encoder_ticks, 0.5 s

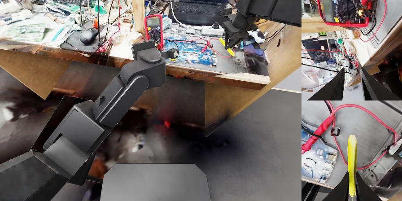R joints -84 35 101 -60 -95 -11 75, 689 -293 49, 1 -2 -100, 24 -97 2, 9. L joints 29 -6 -40 104 -40 -37 -81, 611 66 91, 89 30 -35, -33 -10 -94, 26. Torso joints 134. Base. Camera 219 26 411, 51 0 -86, 0 -100 0
1097,2449,3194,1364,973,1922,2896,9,2381,1983,1587,3226,1593,1629,1128,26,134,0,0,2048

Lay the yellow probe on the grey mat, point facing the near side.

1094,2449,3190,1311,893,1652,2861,5,2381,1983,1587,3226,1593,1629,1128,28,134,0,0,2048
